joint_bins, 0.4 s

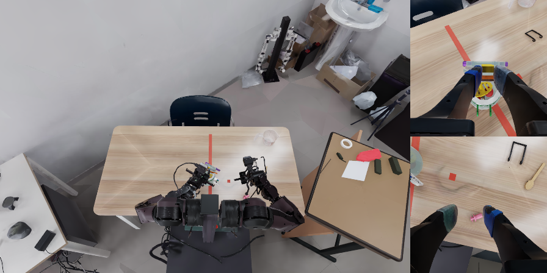R joints 1 55 -16 123 50 -22 -64, 259 -188 184, 41 10 -91, 25 -97 0, 30. L joints -18 -40 60 113 -32 29 18, 291 18 190, 77 -45 -44, -51 -86 0, 14. Camera -195 22 1337, 51 1 -86, 2 -100 0

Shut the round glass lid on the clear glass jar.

128 128 128 128 128 128 128 84 175 139 118 70 136 102 8 35
